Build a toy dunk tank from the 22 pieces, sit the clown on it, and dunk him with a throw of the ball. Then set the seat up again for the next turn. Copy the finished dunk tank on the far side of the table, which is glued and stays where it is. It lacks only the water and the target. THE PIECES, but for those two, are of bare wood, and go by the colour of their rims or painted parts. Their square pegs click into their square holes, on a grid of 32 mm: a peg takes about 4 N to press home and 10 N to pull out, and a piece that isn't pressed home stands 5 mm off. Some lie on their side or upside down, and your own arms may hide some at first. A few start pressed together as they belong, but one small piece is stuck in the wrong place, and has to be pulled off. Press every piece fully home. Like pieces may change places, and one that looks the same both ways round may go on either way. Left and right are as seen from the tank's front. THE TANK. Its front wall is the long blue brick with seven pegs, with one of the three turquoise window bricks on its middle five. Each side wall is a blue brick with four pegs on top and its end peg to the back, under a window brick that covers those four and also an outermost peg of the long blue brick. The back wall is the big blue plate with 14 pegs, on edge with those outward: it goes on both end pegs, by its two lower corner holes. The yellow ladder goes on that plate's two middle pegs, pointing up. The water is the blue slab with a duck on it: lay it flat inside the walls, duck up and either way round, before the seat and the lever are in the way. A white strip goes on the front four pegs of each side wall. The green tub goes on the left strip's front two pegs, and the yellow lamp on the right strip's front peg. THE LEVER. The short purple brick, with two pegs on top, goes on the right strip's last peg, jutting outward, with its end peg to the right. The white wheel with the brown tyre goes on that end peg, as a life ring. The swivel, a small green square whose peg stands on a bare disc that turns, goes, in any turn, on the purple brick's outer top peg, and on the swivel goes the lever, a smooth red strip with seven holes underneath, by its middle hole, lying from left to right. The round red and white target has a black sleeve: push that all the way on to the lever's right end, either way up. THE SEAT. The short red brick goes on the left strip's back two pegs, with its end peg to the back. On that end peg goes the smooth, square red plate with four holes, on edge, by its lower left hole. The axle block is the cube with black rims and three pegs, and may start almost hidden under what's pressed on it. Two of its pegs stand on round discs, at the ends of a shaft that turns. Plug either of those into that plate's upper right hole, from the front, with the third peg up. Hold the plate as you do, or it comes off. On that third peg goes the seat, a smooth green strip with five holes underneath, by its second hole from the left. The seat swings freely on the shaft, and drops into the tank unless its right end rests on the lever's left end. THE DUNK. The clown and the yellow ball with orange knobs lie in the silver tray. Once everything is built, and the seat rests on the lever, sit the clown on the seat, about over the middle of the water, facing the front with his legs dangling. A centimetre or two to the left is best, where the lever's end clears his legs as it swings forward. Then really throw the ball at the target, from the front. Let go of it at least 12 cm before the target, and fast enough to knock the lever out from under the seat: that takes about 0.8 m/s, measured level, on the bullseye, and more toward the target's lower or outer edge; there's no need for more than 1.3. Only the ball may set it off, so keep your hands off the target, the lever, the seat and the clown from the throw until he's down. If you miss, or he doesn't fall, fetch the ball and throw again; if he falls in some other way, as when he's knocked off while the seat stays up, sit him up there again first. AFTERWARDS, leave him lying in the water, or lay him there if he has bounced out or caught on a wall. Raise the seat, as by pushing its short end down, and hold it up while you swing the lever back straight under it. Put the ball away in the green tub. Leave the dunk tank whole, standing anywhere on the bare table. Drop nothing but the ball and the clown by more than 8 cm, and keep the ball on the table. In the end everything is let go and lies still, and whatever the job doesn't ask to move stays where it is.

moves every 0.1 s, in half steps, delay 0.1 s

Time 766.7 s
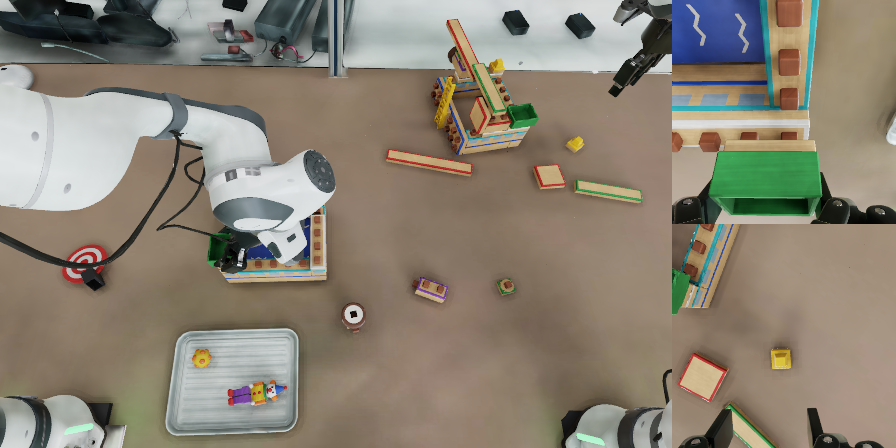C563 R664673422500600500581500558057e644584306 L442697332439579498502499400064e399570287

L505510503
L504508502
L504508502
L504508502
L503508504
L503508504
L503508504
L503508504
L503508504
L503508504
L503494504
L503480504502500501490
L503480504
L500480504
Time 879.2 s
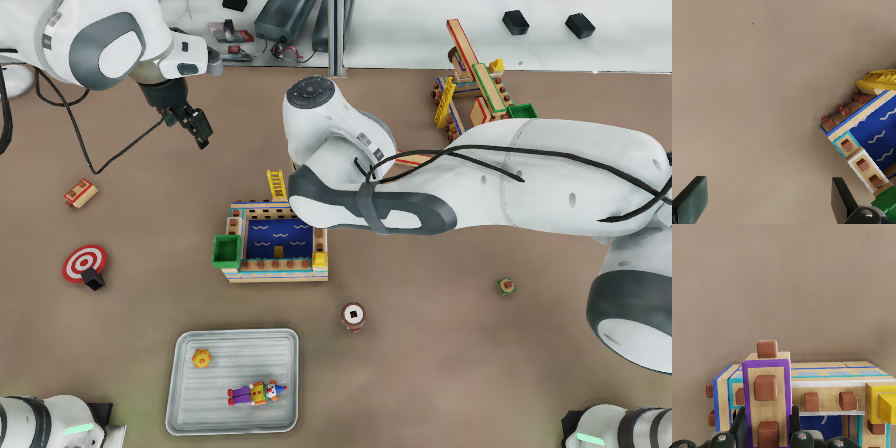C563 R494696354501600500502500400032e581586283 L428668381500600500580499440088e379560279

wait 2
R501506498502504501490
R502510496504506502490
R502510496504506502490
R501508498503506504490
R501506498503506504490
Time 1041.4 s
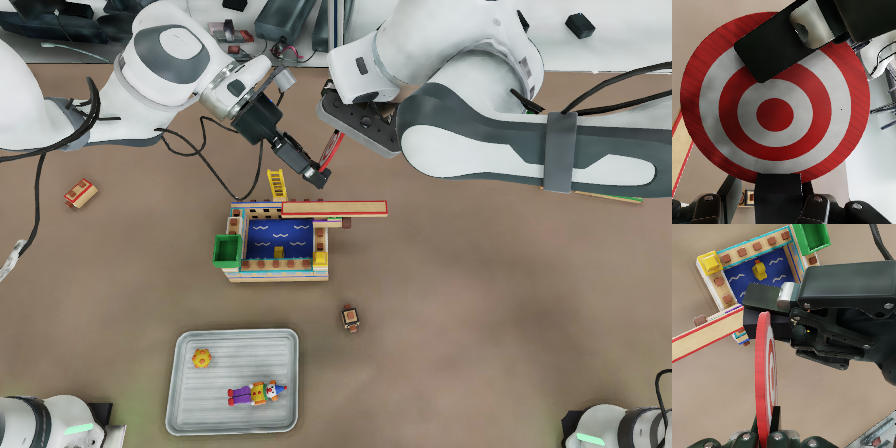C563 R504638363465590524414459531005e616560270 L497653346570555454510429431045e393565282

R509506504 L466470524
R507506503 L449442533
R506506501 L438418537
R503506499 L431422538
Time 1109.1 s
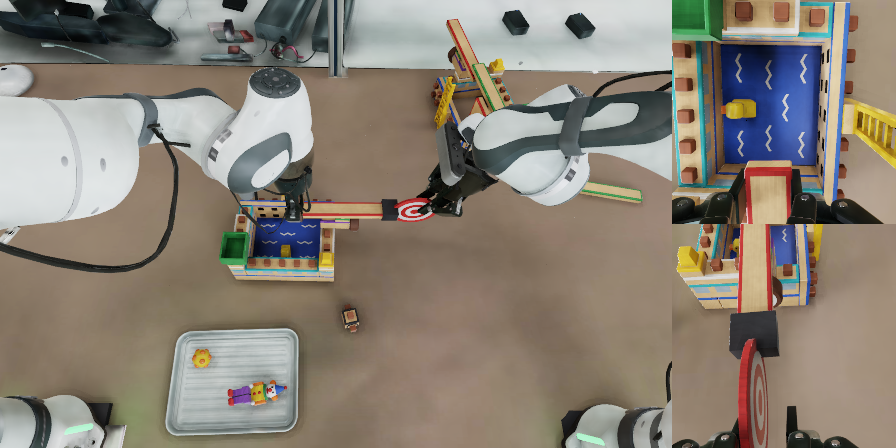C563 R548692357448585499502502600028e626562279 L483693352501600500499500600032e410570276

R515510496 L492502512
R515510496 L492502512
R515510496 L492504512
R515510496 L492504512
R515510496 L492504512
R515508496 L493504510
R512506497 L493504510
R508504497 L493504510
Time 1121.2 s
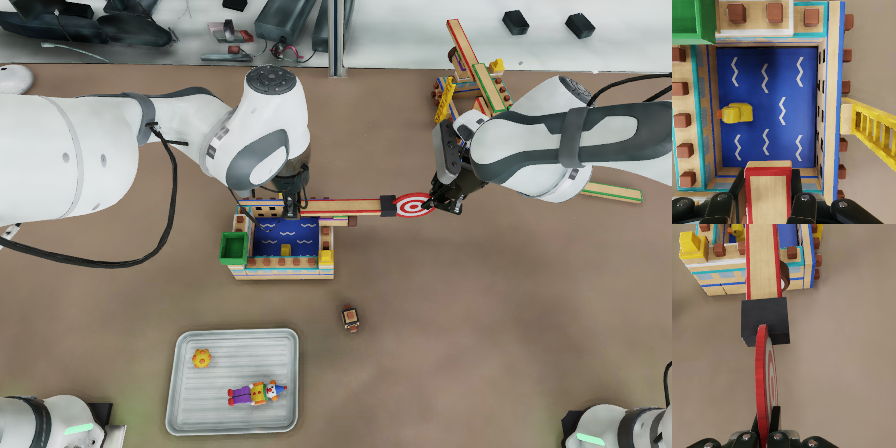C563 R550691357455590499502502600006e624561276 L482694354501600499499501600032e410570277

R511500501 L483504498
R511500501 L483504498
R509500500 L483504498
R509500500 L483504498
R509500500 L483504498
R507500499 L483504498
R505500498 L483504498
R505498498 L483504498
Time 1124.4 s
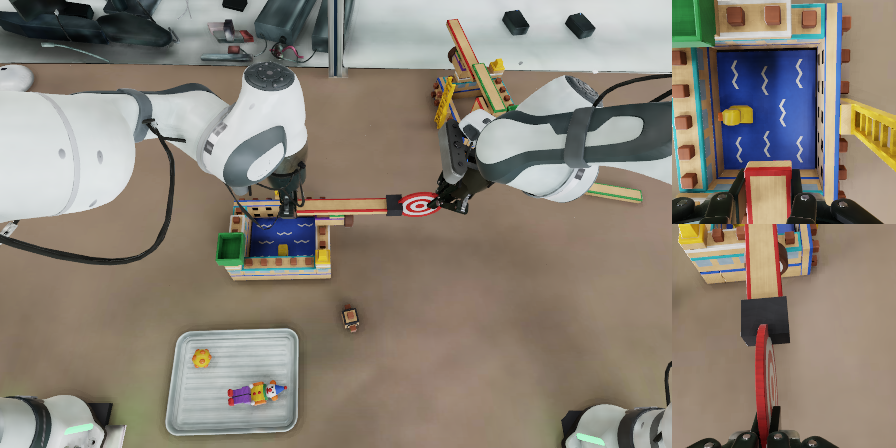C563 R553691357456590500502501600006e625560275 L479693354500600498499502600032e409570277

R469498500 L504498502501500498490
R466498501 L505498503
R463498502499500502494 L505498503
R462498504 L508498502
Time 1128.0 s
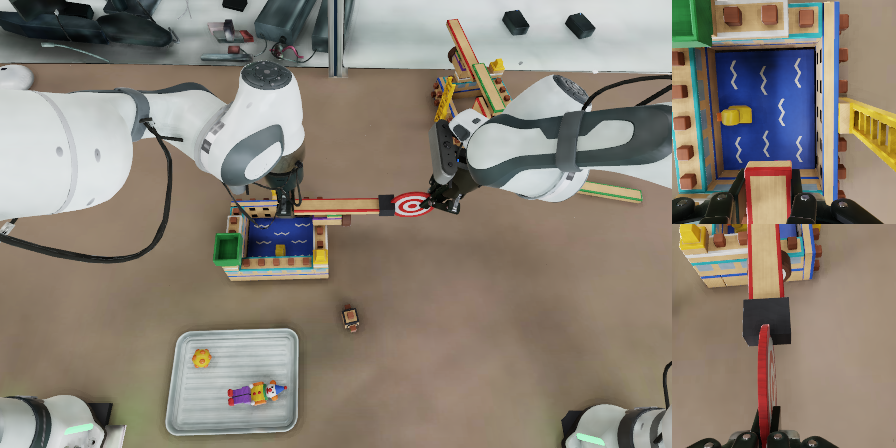C563 R549691357457590500501501600006e624561276 L478694354500600498499502600032e409570277

R452496499498498508494 L546492502504500491490
R445494498497498510494 L552490503503500488490
R437494496497498510494 L558488504503500488490
R432492494498498513494 L564488504504500487490
R426492493498496513494 L571486505505500485490
R419490492498496514494 L577486506506500483490
R419490492498496514494 L577486506506500483490
R419490492498496514494 L578484504505500485490
R420490490498496514494 L578484504505500485490
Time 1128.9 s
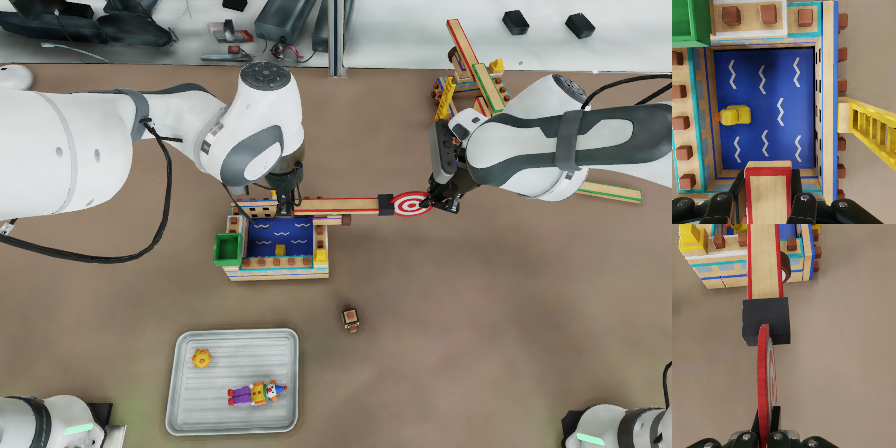C563 R548691357457590500501501600005e624561277 L478694355500600498499502600032e409570277

R421490489498496514494 L576484503505500485490
R425492490498498514494 L573486504505500485490
R429494490498498517494 L570486503504500487490
R432496489498498517494 L565486503504500487490
R435496491498498519494 L563486504503500488490
R440498491498498519494 L559488502503500488490
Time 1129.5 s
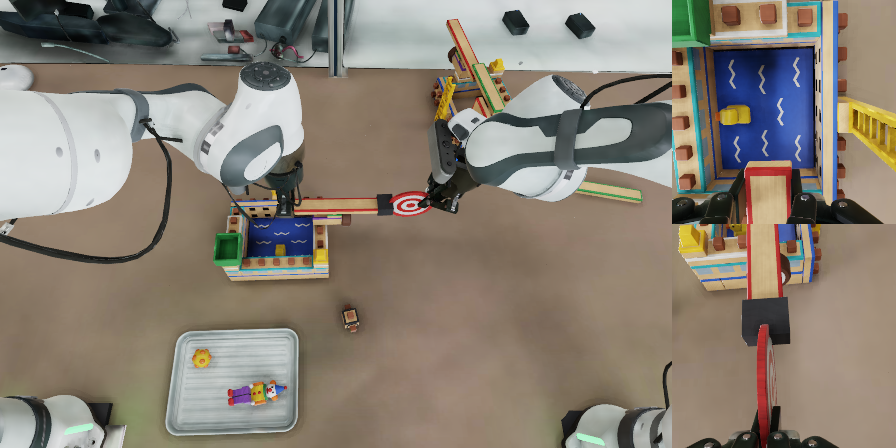C563 R548691357456590500501501600006e624561278 L478694355500600498499502600032e409570277

R449498491498498519494 L555488502503500488490
R457496493498498517494 L553488501503500490490
R459496493498498514494 L551488500503498490490
R463494493498498513494 L547490500502498492490
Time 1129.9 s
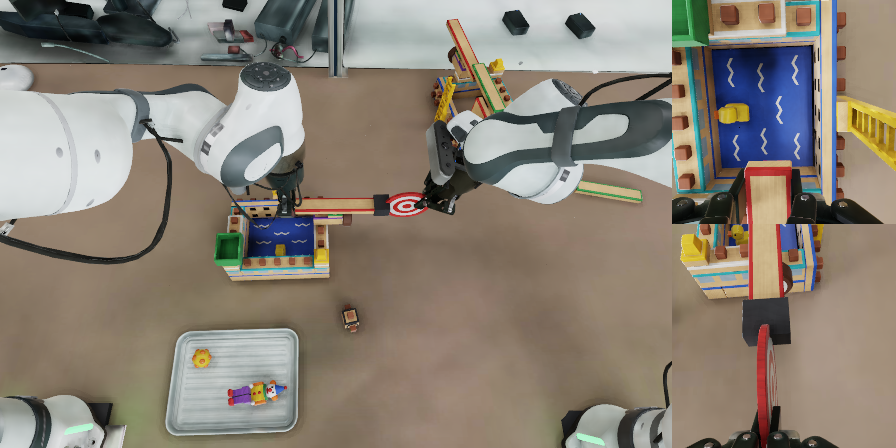C563 R546692357453588499501501600006e624562279 L479694355500600499499501600032e409570277

R468494493499498511494 L543490498502498492490
R469496494499498511494 L538492499501498494490
R474496494500498509494 L534492499501498494490
R478498496500500509494 L529492499
R482498496500500509494 L525494499500498496490
R487498496501500507494 L521494497
R488500497501500507494 L517496497499498497490
R488500497501500507494 L517496497
R488500497501500507494 L517496497
R488500497501500507494 L517496497
R488500497499500506494 L517496497
R488500497499500506494 L517496497
R488500497499500506494 L517496497
R488500497499500506494 L517496497
R488500497499500506494 L517496497
R488500497499500506494 L517496497
R488500497499500506494 L517496497
R488500497499500506494 L517496497
R488500497499500506494 L517496497
R488500497499500506494 L517496497
R488500497499500506494 L517496497
R488498497499500506494 L517496497
R493498497 L512496497
R496498498499500502494 L507496499500500500490
R495498497499500502523 L507496499
R495498497499500502523 L507496499
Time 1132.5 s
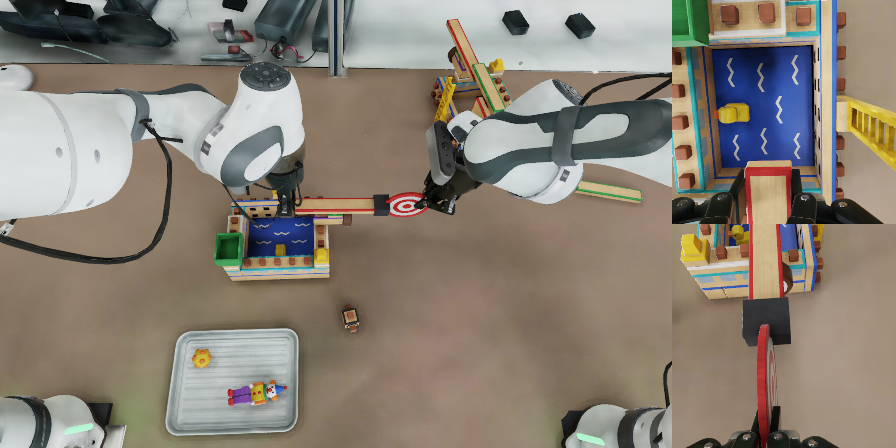C563 R546692357453588499501501600005e624562279 L479694355500600499499501600032e409570277

R495498497499500502523 L507496499
R501502498499500502511 L504498500
R511506501
R514506502
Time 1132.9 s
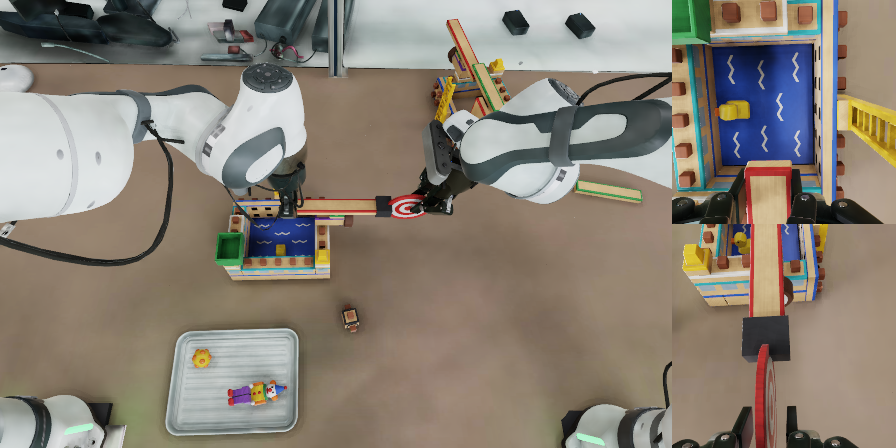C563 R544691357452588499500501600028e624562279 L480693354501600499500501600032e409570277

R514506502
R514504502
R514504502
R514504502
R514504502
R514504502
R514504502
R513504500
R508504497
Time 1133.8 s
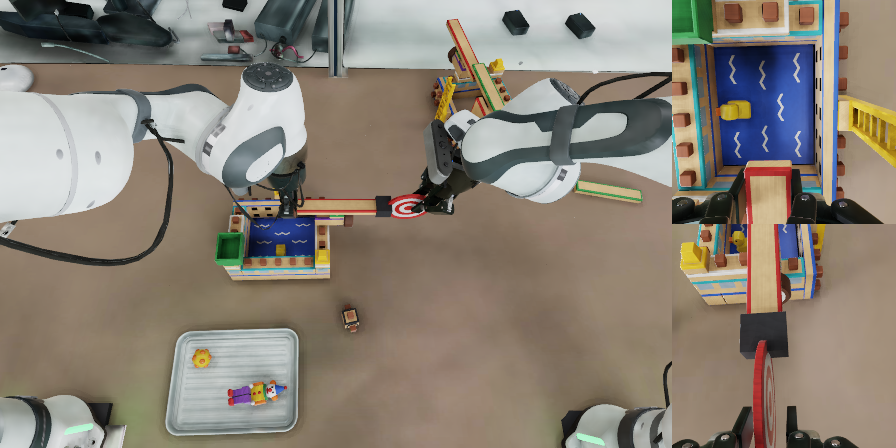C563 R545692358452588499501501600028e624562279 L480693354501600499499501600032e409570277

R504502495
R501502494
R501500494
R501500494
R501500494
R501500494
R501500494
R501500494
R501500494
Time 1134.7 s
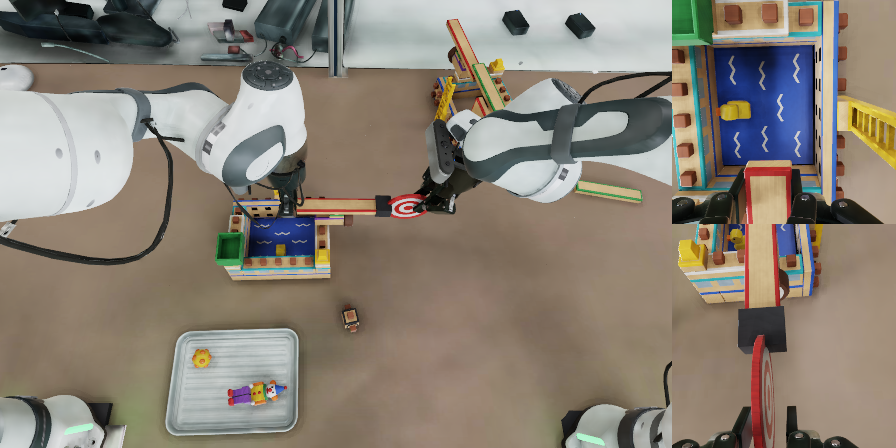C563 R545692358452588499501501600028e624562280 L480693355500600499499501600032e409570277

R501500494
R500498496
hold
hold
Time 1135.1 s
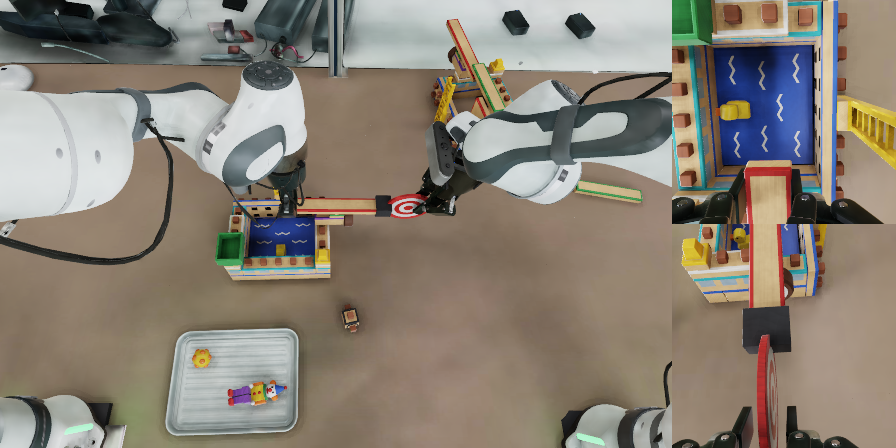C563 R545692357452588499500501600028e624562280 L480693355500600499499501600032e409570277

R502496501
R502496501
R515472501 L500500500
R529448500 L502498501
R567428512499502497500
R601414524499504493500
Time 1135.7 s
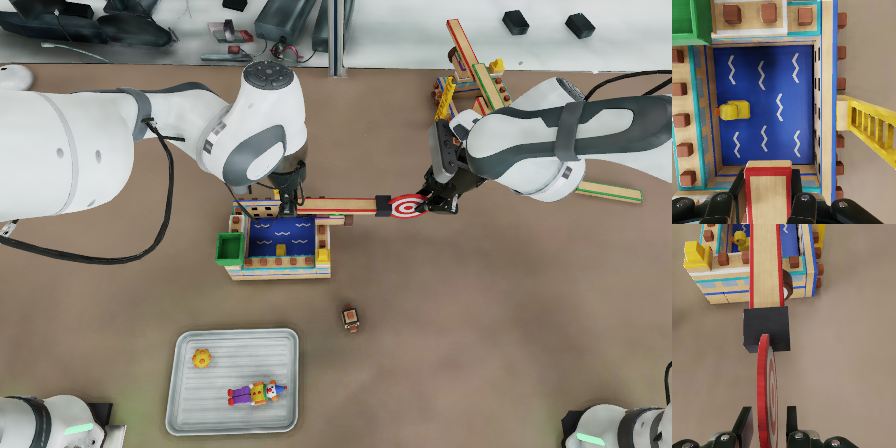C563 R547690358451587498500502600028e625561278 L480693355500600499499501600032e409570277

R635426543498508486500 L500498500500500500526
R654444554499510479500 L500498500500500500526
R666464562496510471500 L500498500500500500526
R666476565493514468500 L499500497500500500520
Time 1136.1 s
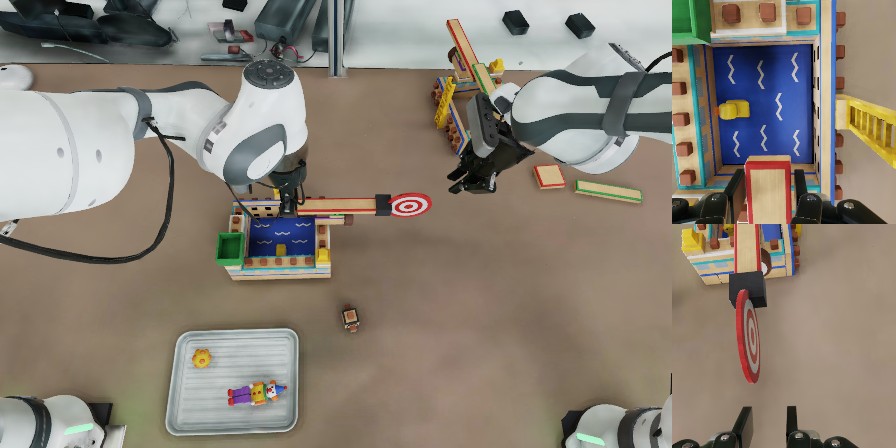C563 R566681364455589500504502600028e627558270 L480692355501600499499501600044e409570277

R664480570492518465500 L493480492497500501508
R663478572492520465500 L490458489
R661480575493520463500 L452444493496508503500
R660482577493522463500 L415436497497518501500
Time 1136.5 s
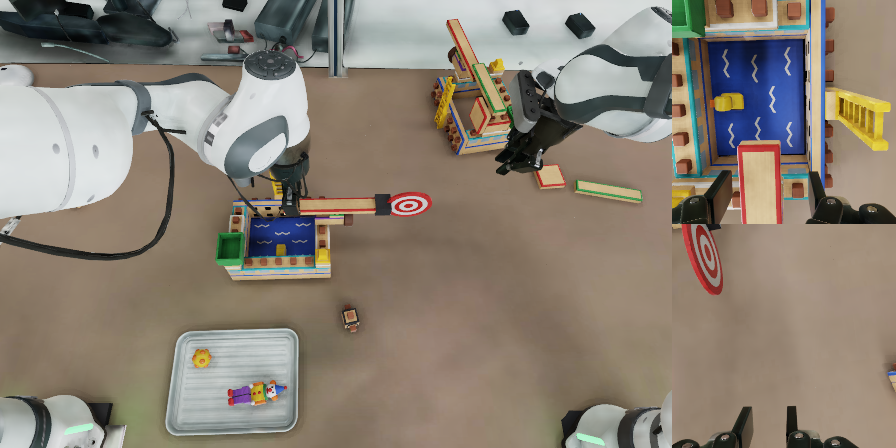C563 R591677374470595501513503599028e631558270 L482689357502600500499500600058e408570277

R660488582493522463500 L361458502499538502500
R661492584492522465500 L321482503498552504500
R657494584495520469500 L295508497498566504500
R651496584496518471500 L291520491498574504500
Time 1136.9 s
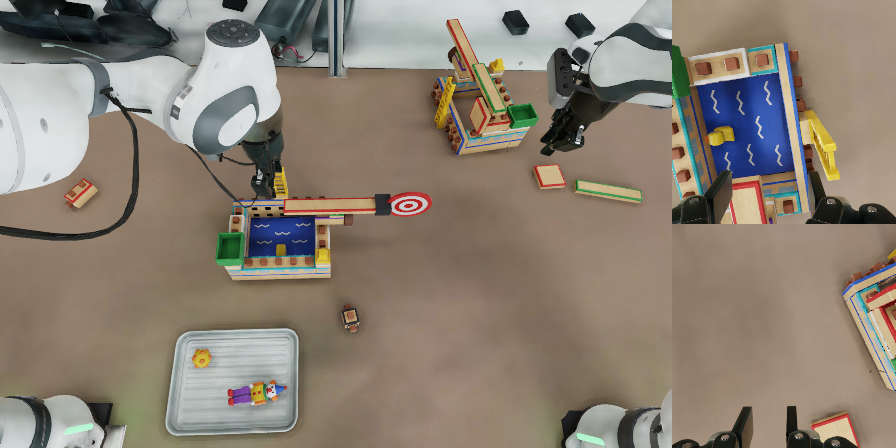C563 R615674383486599501523502597028e635559274 L467682364502600500516500599058e401566276

R631498574496514476500 L299524488501582503500
R615498564496512480500 L309524486502586501500
R588500551497510483500 L319522484502590501500
R570500543496508485500 L325522485502592501500
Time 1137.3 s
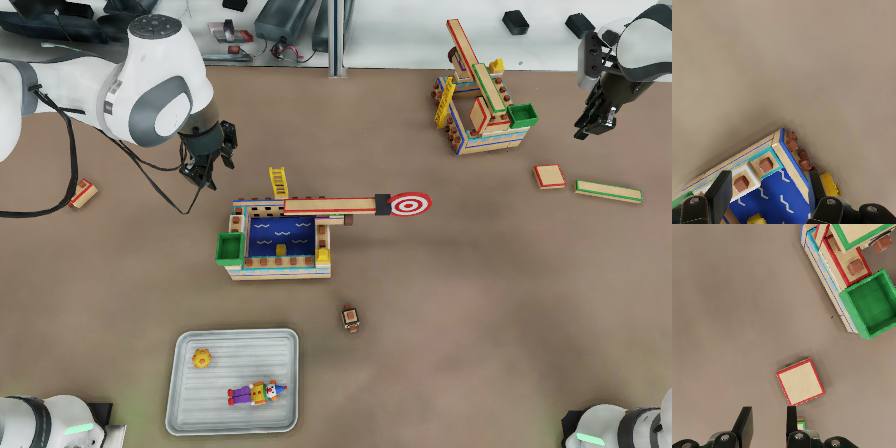C563 R633673392494600501528501596028e639562280 L439685369501600498553501585058e391562276

R548502530497506488500 L330520485504592502500
R532502522497504488500 L334520485504592502500
R523504516499504488500 L339520485502592501500
R523504513499504488500 L341520484502592501500
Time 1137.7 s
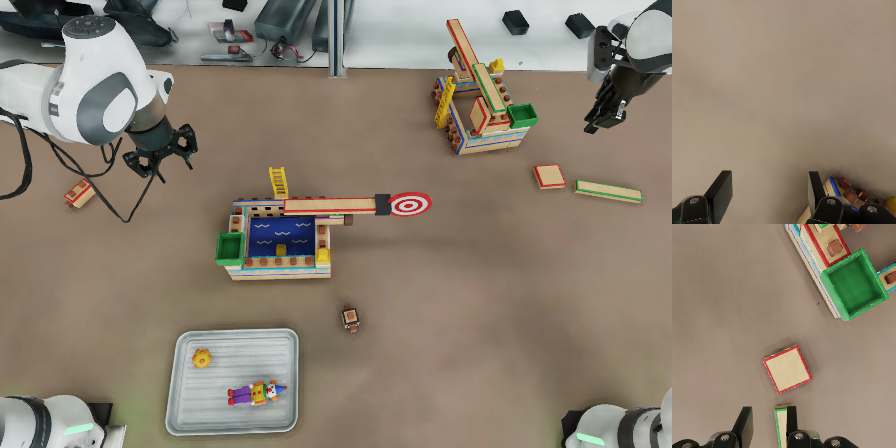C563 R638672395495600500530501596028e641564282 L413688373501600499585500552058e384560276

R521504512498504490500 L341520485502592501500
R521504512498504490500 L340520487502592501500
R521504512498504490500 L337522488502592501500
R521504512498504490500 L336524490502590501500
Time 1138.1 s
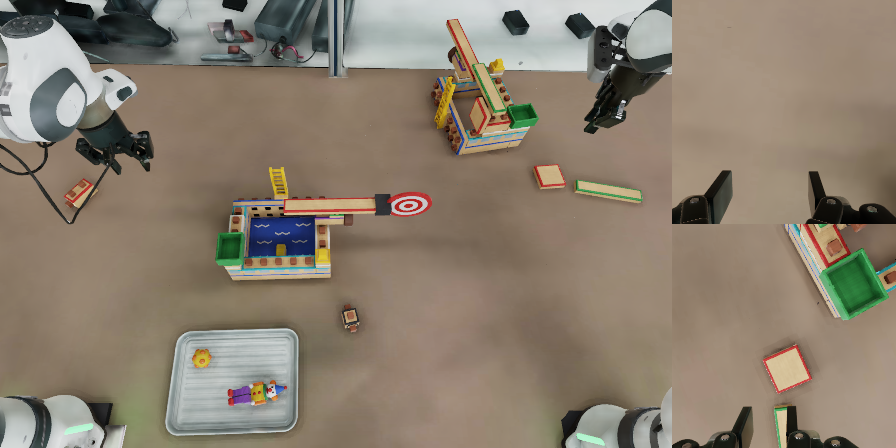C563 R638672395495600500529501596028e641564282 L388691378501600500600500509058e379560278

R521504512498504490500 L337528493500584500500
R517504510498504490500 L340534496500578500500
R511504510499502493500 L353540500498566499500
R504502506 L363542507498558499500
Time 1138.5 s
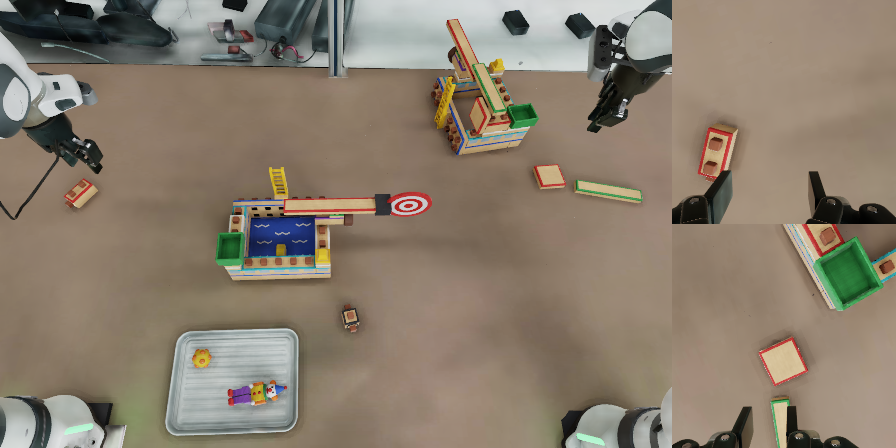C563 R640673396498600500531501595028e641564283 L361692380500600501594500467058e373560280

L401556508497542501500e473526551
L434568508497528501500e480530555
L475572501498516499500
L499568497498512499500
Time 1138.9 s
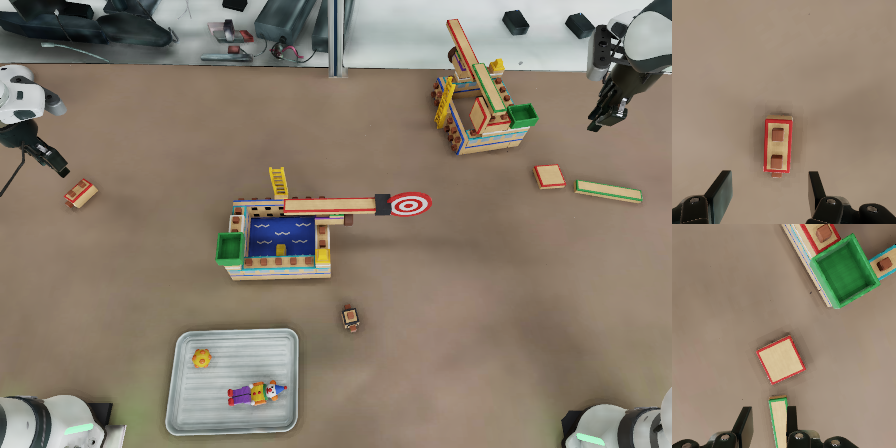C563 R641673397499600500531500595028e641565284 L343697382500600501586501450058e369563286

L512550493498508499500
L515532492499506497500
L512518488
L511512487
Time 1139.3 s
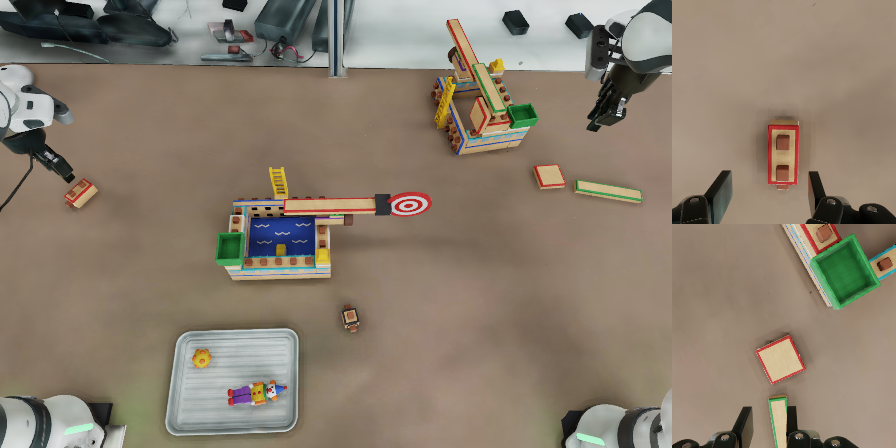C563 R640673397500600500531500595028e641565284 L343703383499600500585501448058e369566290

L509510486
L510512485
L510512485
L510512485
L510512485
L510512485
L510512483
L508512484
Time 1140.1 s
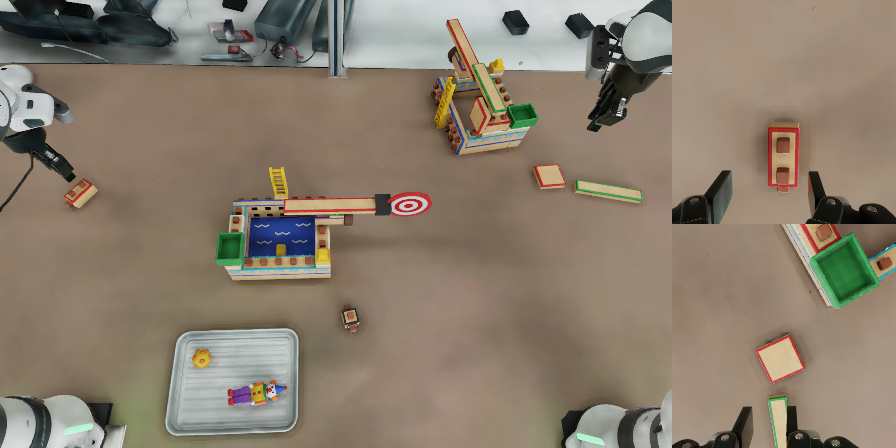C563 R641673397500600500531500595028e641565284 L343703383499600500585501447058e369566291

L506510483
L506510483
L505508485
L505508485
L506530483
L507550481
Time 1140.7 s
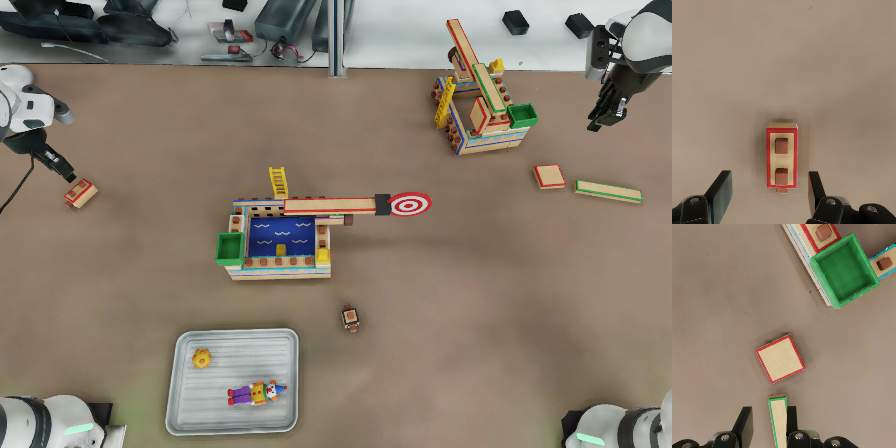C563 R641673397500600500531500595028e641565284 L343703383500600500584500447058e369566291

L507572481
L504580482496502498500
L504574482
L502562486
